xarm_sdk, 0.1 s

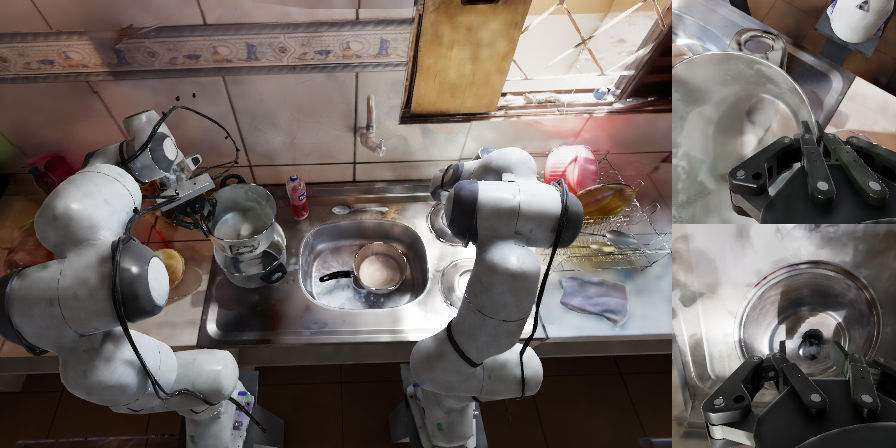R 545 -466 41, 6 -1 -100, -7 100 -1, 55. L 400 318 257, -39 -25 -89, -51 86 -2, 8. Camera -148 -33 1152, 53 -1 -85, -4 -100 -2
right.set_servo_cartesian([544.8, -465.5, 41.2, -179.2, 3.2, -176.1])
right.set_gripper_position(526)
left.set_servo_cartesian([400.4, 317.9, 256.5, -178.6, -27.5, -150.0])
left.set_gripper_position(77)

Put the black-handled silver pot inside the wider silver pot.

right.set_servo_cartesian([548.8, -469.4, 49.5, -179.3, 3.0, -175.0])
right.set_gripper_position(522)
left.set_servo_cartesian([387.3, 321.5, 266.9, -178.0, -29.3, -152.2])
left.set_gripper_position(0)
